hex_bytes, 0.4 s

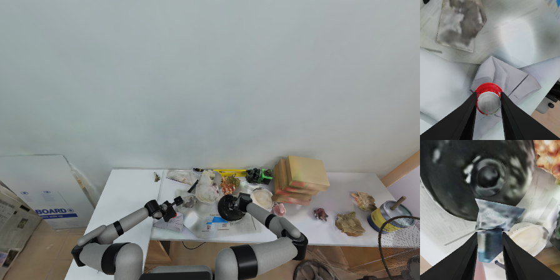R 234 1093 489, 11 97 22, 20 -24 95, 30. L -192 1112 440, 30 93 20, 55 0 -84, 29. Camera 1204, 2 72 69, 100 -3 0

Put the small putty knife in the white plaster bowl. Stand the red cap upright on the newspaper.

6FA8C581779A79D9E9FFF9109AC871766816917FFF
